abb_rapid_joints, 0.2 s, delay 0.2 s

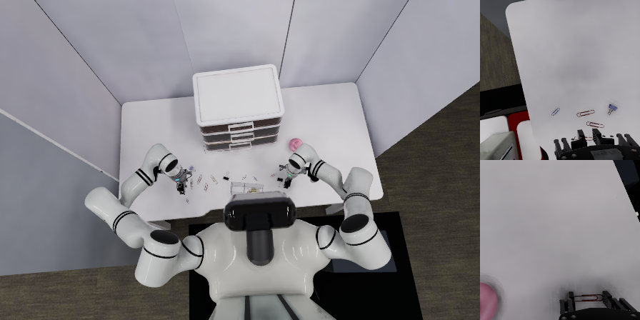R joints 37 107 -132 -62 45 68 153, 294 -181 14, 0 0 -100, -94 33 0, 48. L joints -35 -79 125 95 -60 -84 -127, 282 263 138, 0 0 -100, 99 -14 0, 19. Camera -20 41 1324, 31 -1 -95, -7 -100 -1
T_ROB_R: MoveAbsJ [37.0,106.9,-131.7,-61.6,45.2,67.9,152.9], vmax, fine, tool0;
T_ROB_R: g_MoveTo 48.5;
T_ROB_L: MoveAbsJ [-34.7,-79.4,125.1,95.1,-60.2,-83.7,-127.5], vmax, fine, tool0;
T_ROB_L: g_MoveTo 18.7;

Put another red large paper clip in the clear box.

T_ROB_R: MoveAbsJ [37.1,105.3,-131.1,-66.8,45.4,71.5,155.8], vmax, fine, tool0;
T_ROB_R: g_MoveTo 43.2;
T_ROB_L: g_MoveTo 20.2;
